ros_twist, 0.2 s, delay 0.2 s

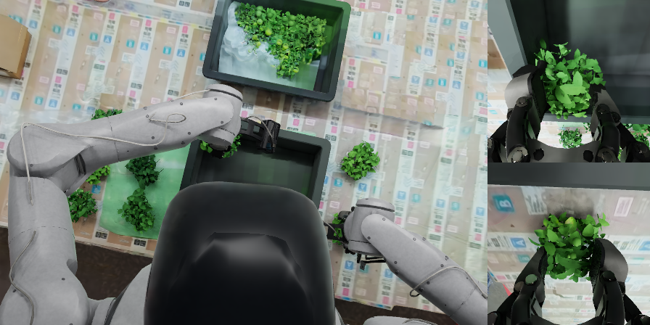R 203 -244 42, 0 0 -100, 100 -5 0, 48. L 374 67 86, 1 0 -100, -99 11 -1, 44. Camera 136 -7 1276, 16 2 -99, 11 -99 0

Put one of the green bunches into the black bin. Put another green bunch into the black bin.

right_twist: {linear: {x: 0.000, y: 0.000, z: 0.000}, angular: {x: 0.00, y: 0.00, z: 0.00}}
right_gripper: {position: 0.005}
left_twist: {linear: {x: 0.003, y: 0.004, z: -0.037}, angular: {x: 0.02, y: 0.00, z: 0.00}}
left_gripper: {position: 0.000}
